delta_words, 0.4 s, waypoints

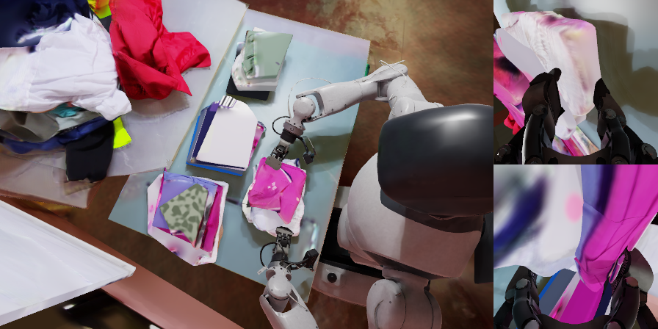R 94 1104 320, -43 51 -75, -24 -86 -45, 91. L 126 1134 71, 18 62 77, -15 79 -60, 36. Camera 1172, -1 96 28, 100 1 0

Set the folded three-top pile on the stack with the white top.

R right 5 up 33 near 6 tipnear 1 ccw 1 tipleft 5 close 5 L right 2 up 33 away 5 tipaway 1 tipleft 5 close 12
